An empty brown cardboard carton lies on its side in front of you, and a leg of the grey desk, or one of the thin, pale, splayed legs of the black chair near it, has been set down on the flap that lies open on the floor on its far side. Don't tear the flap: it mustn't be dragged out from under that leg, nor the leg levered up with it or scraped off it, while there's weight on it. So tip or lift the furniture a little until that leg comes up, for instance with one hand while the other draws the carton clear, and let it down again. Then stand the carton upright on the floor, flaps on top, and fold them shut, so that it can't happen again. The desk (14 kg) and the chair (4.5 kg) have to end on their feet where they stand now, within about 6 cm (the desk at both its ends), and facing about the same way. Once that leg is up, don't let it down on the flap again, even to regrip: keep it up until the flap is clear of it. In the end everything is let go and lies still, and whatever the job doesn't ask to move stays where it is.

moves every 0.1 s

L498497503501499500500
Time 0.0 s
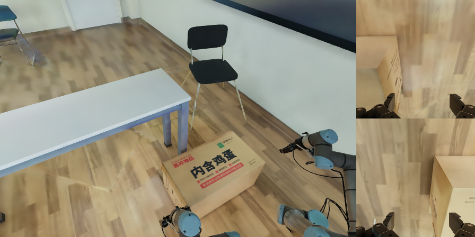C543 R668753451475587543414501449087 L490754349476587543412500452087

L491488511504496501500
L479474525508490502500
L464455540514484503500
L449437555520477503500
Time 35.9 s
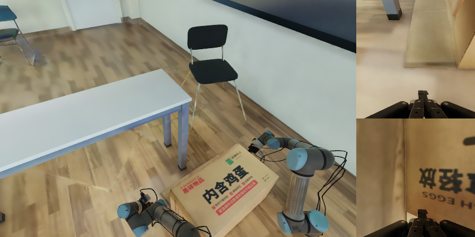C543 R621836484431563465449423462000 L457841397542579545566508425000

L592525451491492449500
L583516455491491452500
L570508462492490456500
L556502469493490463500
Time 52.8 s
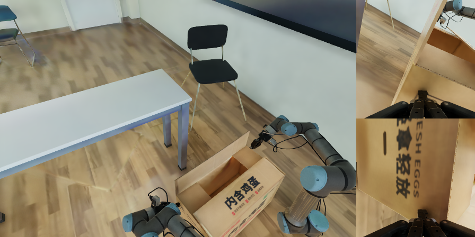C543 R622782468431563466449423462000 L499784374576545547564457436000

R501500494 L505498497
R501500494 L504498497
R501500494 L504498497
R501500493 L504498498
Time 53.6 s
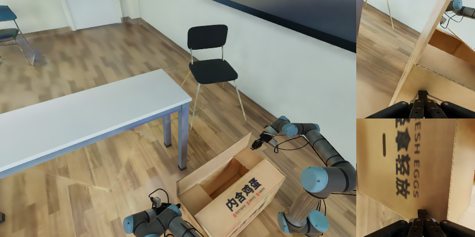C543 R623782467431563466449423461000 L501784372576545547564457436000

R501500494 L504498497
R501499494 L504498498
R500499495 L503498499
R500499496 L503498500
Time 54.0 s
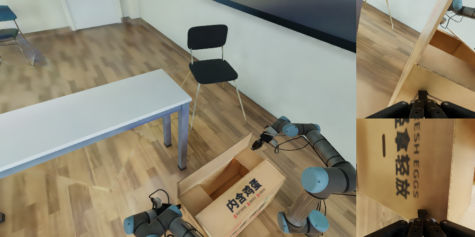C543 R624782466431563466449423461000 L501784371576545547564457436000

R499499497 L502498501
R499499497 L502498501
R499499497 L502498501
R499499497 L502498501
R499499497 L502497501
R499499497 L502497501
R499499497 L502497501
R499499497 L502497501
R499499498 L502498501
R499499498 L502498501
R503499501 L497498498
R508499505 L492498494
R509499505 L491498493
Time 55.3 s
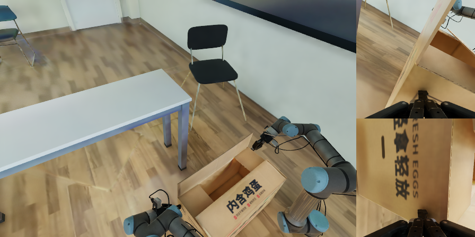C543 R624782466431563465449423462000 L501784371576545547564457436000

R512495504 L488493496500500502500
R515492501 L488489498499501504500
R516489497 L488484501498502506500
R517487495 L488481502498502507500
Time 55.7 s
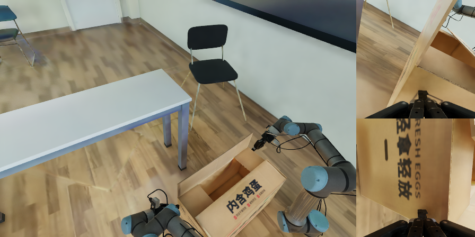C543 R627781466431563465449423462000 L499782370576547546565458436000

R517485493 L487479503497503508500
R518485493 L488479504497503508500
R517485493 L488479504497503508500
R516485491501500498500 L490479506497503508500
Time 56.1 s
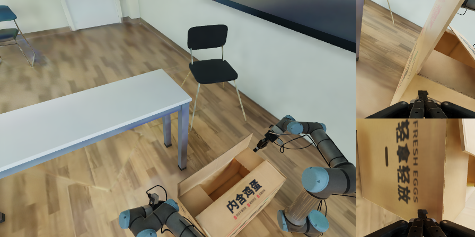C543 R631778464431563465449423462000 L496777371573553543566461435000

R515485489 L491479507497503509500
R515485487502500498500 L491479508497504509500
R514485486503500498500 L492478509497504509500
R514485485503500498500 L492478509497504509500
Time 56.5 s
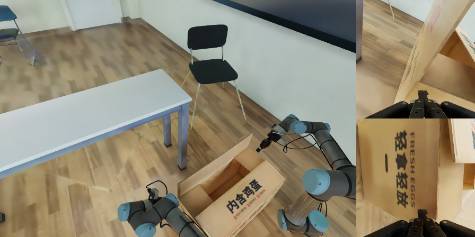C543 R634775462432564465448424461000 L494772373571559539566464435000

R514486484503500498500 L492478509497504509500
R512488485502500498500 L493480508497503508500
R512488485502500498500 L493481508497503508500
R512488484502500498500 L493480508497503509500
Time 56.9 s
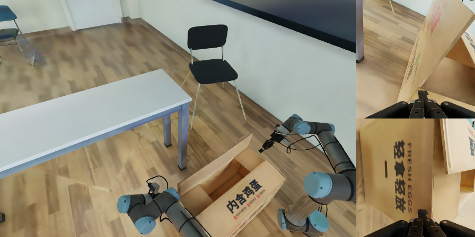C543 R637772458433566467447425460000 L492767375568565536567467433000

R512488484502501498500 L493480509497503509500
R512488483502501497500 L493479509497504509500
R512488482502501497500 L493478510497504509500
R512488482503500497500 L493478510497504509500
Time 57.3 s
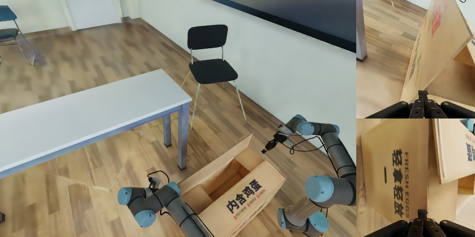C543 R639769455434568468445427459000 L491763377564570532567470432000

R511489484502500498500 L493480508497503508500
R511489484502500498500 L494480509497503509500
R512488484502500498500 L495480509497503509500
R512488483502500498500 L496480510497503509500
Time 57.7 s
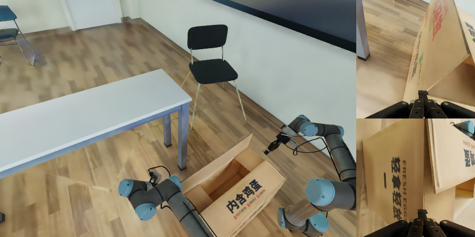C543 R642767450435569469444429458000 L489758380559575528567473431000

R512487483503500498500 L497479511497504509500
R512487482503500498500 L497479511497504509500
R512487482503500497500 L497478511497504509500
R511489484502500498500 L498480510497503508500
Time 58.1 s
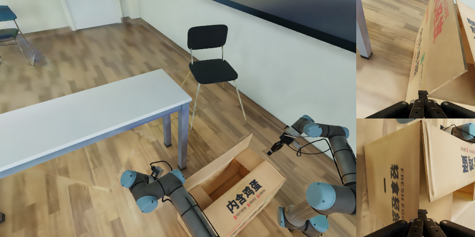C543 R645764446436571471443431457000 L488753382554580525567476430000

R510489484502501498500 L503483510497503507500
R510490485 L508485510498502506500
R510490485502501498500 L512487511498502506500
R510490484502500498500 L515488511498502505500
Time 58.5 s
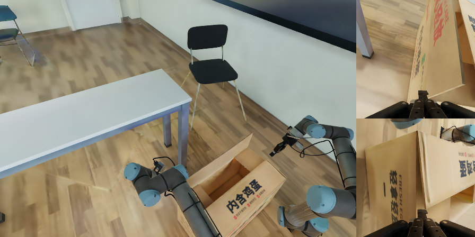C543 R647761443437572472441432456000 L490750385551583522567478429000

R510490484502500497500 L517488511499502505500
R509490484502500497500 L518488511499502505500
R509489484502500497500 L518488511499502505500
R509489485502500498500 L517487511499502505500
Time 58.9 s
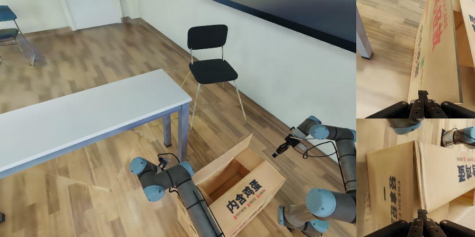C543 R649759439438574473440434455000 L494747388548586520566479428000

R506490485502500498500 L518490505499501504500
R502491485503500498500 L519493499
R499493484503500498500 L520496493
R497494483503500498500 L521498489
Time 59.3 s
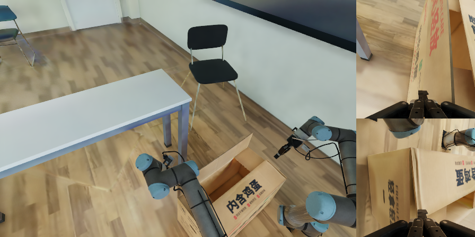C543 R650757436440575474439436454000 L498746389546587518566480428000

R496495482502501498500 L521499488
R495495482502501497500 L521500487
R495495482502501497500 L521500487
R495495483502500497500 L520500487
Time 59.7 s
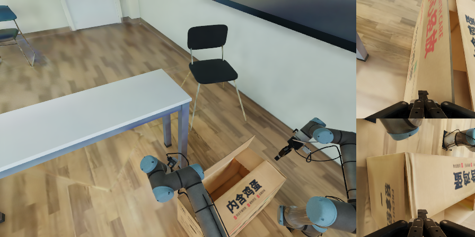C543 R649756431441577476437437453000 L504746386546587518566480428000

R493497484502500498500 L519502485
R491499485502500498500 L517504484
R489500486502500498500 L516505483
R487501486502500498500 L515507482
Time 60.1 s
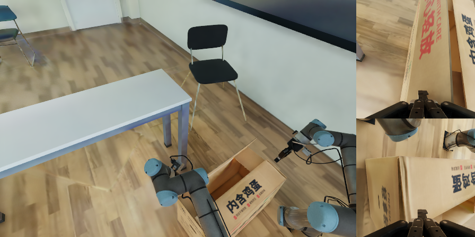C543 R647756428442578477436439452000 L508747383546587518566480428000

R487502487502500498500 L515507481
R486502487502500498500 L514508481
R486503487502500498500 L514508481
R486503487502500498500 L514508481
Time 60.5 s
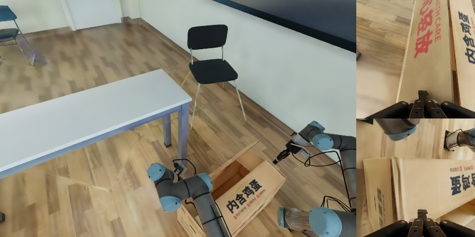C543 R644756425443580478435441452000 L512749378546587518566480428000

R489506490 L513510482
R491510492 L512512483
R493513495 L511514484
R494516497 L510516484
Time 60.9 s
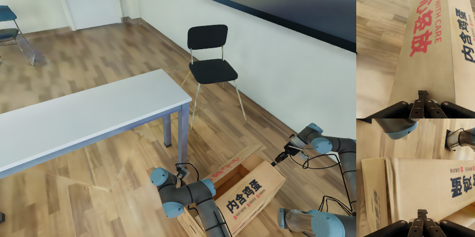C543 R641759423444580479435442451000 L515752375546587518566480428000

R494517498501501499500 L510516485
R494517499 L510517485
R495517499 L510517485
R495517499 L510517485
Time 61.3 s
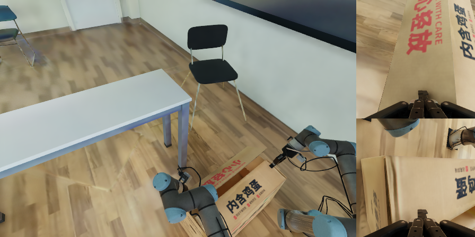C543 R640762422445581480434442451000 L517755372546587518566480428000

R496513499 L507513488
R497510499 L506513491
R498508500 L504513493
R499506500 L504513494
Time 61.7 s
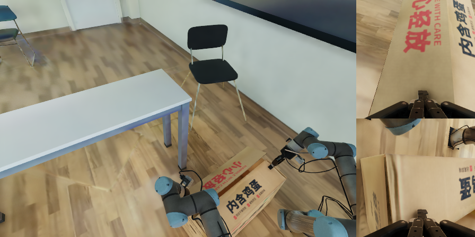C543 R639766422445581480434443451000 L519759369546587518566480428000

R500505500 L503514494
R500504500 L503513494
R500504500 L502512495
R500503501 L502511495
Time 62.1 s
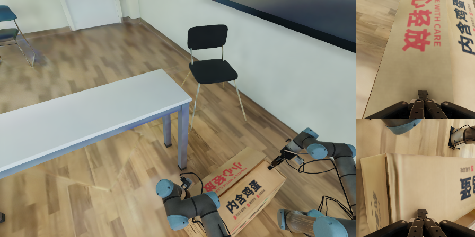C543 R639767422445581480434443451000 L520763368546587518566480428000

R500503501 L502510496
R500502501 L502509496
R500502500 L502508497
R500502500 L501507497
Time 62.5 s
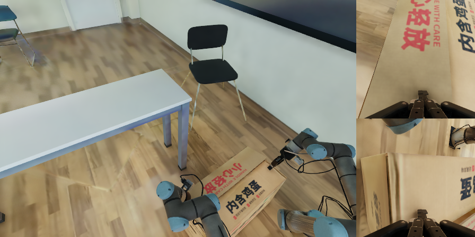C543 R639768422445581480434443451000 L520765367546587518566480428000

L501507497
R500502500 L501506497
L501505497
L501505498
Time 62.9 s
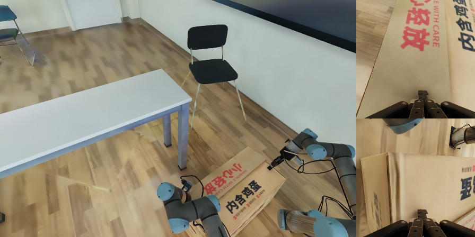C543 R639768423445581480434443451000 L521767366546587518566480428000

R500501500 L500504498
L500504498
R500501500 L500503498
L500503498
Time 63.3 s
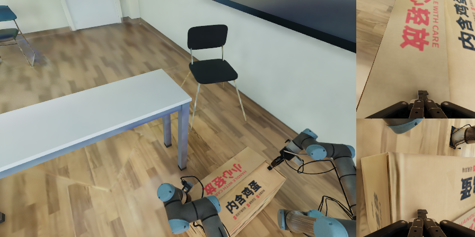C543 R639769423445581480434443451000 L521768366546587518566480428000

R500501500 L500503498
R499501500 L501503498
R499501500 L501503498
R499501501 L501503498
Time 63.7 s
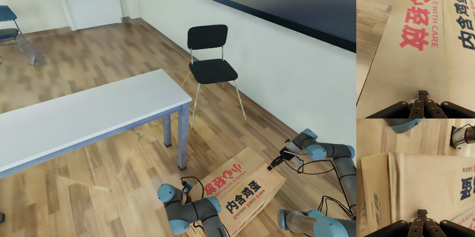C543 R639769423445581480434443451000 L521769366546587518566480428000

R500501501 L500503498
L500503498
L500502498
L500502499
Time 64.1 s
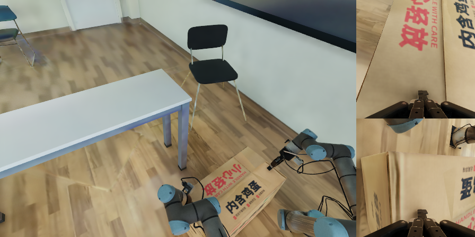C543 R639769423445581480434443451000 L521770366546587518566480428000

hold
hold
hold
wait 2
R501495501501500500540 L499494497500500501540
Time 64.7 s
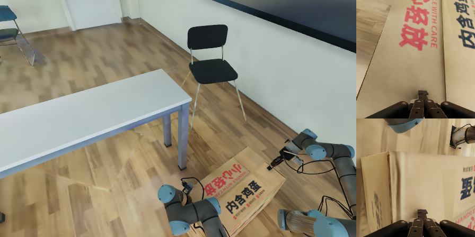C543 R639769423445581480434443451000 L521770366545587519566481428000

R502489502501500500540 L499488495500500501540
R503483504500500500540 L499482494500500501540
R504479505500500500540 L499478493500500500540
R504477506500500500540 L498476493500500500540
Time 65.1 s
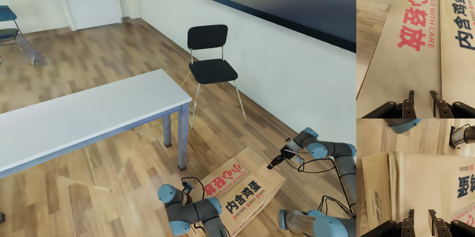C543 R639767423445581480434443451026 L521767364545587518567481428028

R505476506500500500540 L498476493500500500540
R505476506500500500540 L498475492500500500540
R505476506500500500540 L498475492500500500540
R504481505500500500540 L498480494500500500538
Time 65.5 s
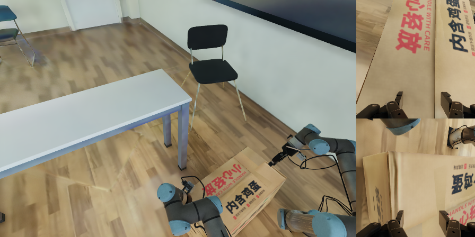C543 R641760425444581480434443451067 L521761362545588518566481428071

R504482507500500500527 L498480494500500500524
R505483509501500500513 L498480494501500500510
R506483512501500499507 L498478493501500500507
R507482514 L498477493
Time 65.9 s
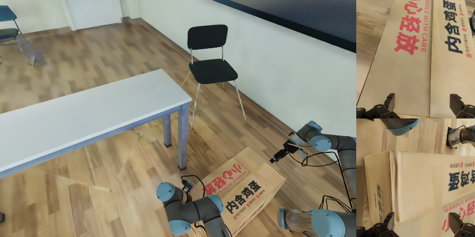C543 R642756427445581480434443451087 L521757361545588518566481428088

R508482515 L498476492
R508482515 L498475492
R508482515 L499475492
R508482515 L499474492
